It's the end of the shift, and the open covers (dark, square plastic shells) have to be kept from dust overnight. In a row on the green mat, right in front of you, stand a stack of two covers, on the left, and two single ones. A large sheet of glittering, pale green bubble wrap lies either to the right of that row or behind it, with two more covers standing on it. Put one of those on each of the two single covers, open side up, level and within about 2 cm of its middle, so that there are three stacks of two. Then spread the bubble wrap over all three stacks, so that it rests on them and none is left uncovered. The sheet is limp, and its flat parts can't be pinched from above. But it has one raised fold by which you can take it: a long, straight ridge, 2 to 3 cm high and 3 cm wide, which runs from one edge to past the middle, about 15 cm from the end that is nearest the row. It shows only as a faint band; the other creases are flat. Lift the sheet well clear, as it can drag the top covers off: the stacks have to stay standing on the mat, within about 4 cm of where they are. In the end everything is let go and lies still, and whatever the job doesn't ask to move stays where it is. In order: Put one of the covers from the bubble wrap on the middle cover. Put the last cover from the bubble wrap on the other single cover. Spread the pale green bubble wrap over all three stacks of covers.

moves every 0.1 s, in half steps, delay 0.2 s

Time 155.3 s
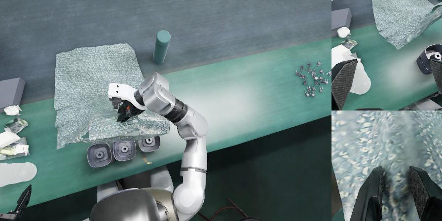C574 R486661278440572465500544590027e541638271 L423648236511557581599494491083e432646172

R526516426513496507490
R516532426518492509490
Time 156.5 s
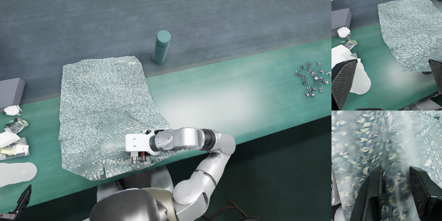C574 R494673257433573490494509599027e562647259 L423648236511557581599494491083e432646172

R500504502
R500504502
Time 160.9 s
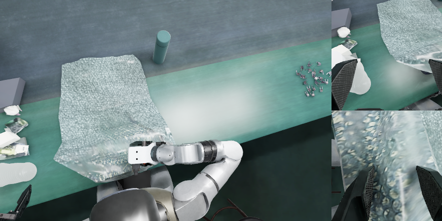C574 R494682255430572505497490599047e568648254 L423648236511557581599494491083e432646172

hold
hold
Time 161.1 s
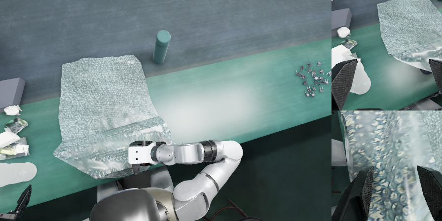C574 R494682255430572506497489599047e568648254 L423648236511557581599494491083e432646172

R516478500497498503500
R532458504493498504500
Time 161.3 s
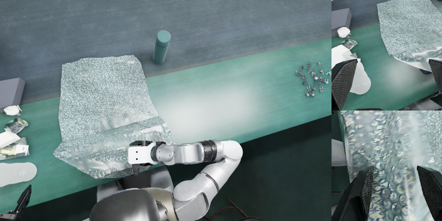C574 R494682255430572506497489599047e568647254 L423648236511557581599494491083e432646172

R564436524491502512507
R578420534489502520507
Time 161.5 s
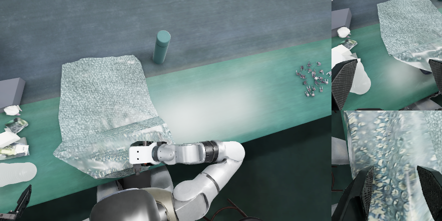C574 R498680255432573504498492600047e572642249 L423648236511557581599494491083e432646172

R598424578506506526513e544514381
R604418639522520536510
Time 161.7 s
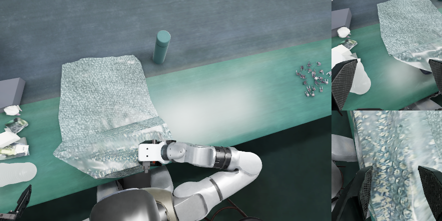C574 R507679249433574492496507600053e578636240 L423648236511557581599494491083e432646172

R648448662523534522515
R661470642511532515510
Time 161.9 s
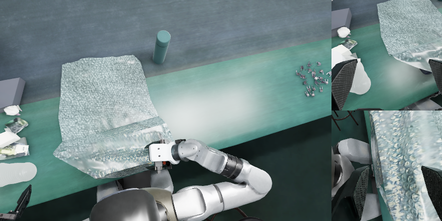C574 R512671256421561495496504600062e580638231 L423648236511557581599494491083e432646172

R655480622502534517513
R648486608498532516508
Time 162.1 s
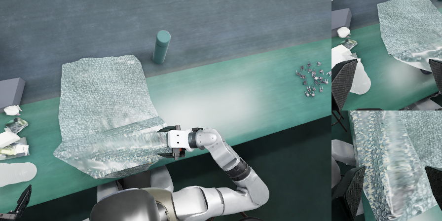C574 R523667267418557501501499600071e581643227 L423648236511557581599494491083e432646172

R620492583495528513507
R598498563493526511500
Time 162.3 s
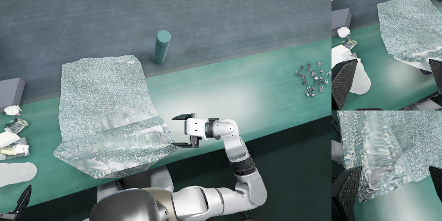C574 R533665275415553506506498600078e581644228 L423648236511557581599494491083e432646172

R565504538493520504500
R545504525495518503500e501486504
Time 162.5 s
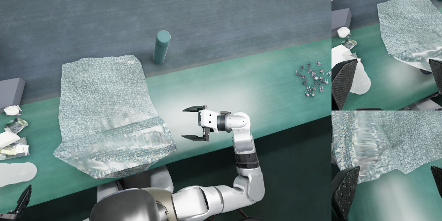C574 R540665280414550508509500600081e580645230 L423648236511557581599494491083e432646172

R533504518496516499500e502484499
R528498519498516501500
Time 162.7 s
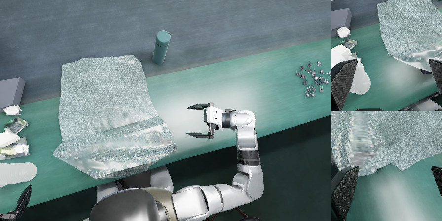C574 R542666280414551508510501600081e580644231 L423648236511557581599494491083e432646172

R528496521499516504500
R528498521499516504500
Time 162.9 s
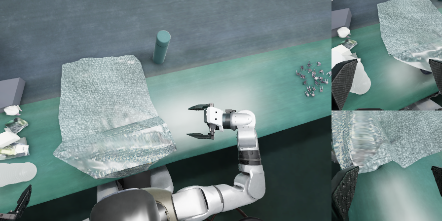C574 R542666280414551507510501600081e580643231 L423648236511557581599494491083e432646172

R522498518500514502500
R516498512500510502500
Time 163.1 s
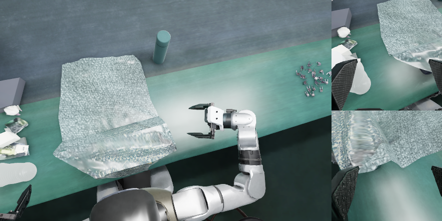C574 R543666281414550510513501599081e580643231 L423648236511557581599494491083e432646172

R511500507
R507498504
